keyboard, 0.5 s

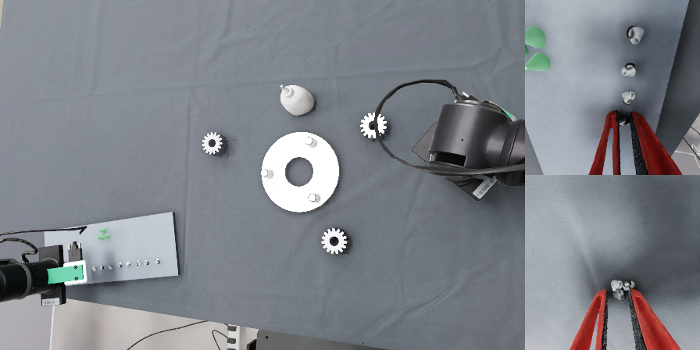R 31 691 66, -1 100 0, 75 0 -66, 18. L -663 683 -115, 0 100 0, 13 0 -99, 10. Camera 703, -36 93 9, 93 36 0

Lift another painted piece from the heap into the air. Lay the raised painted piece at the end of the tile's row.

R> r1 w1 x18 L> r2 w1 z10
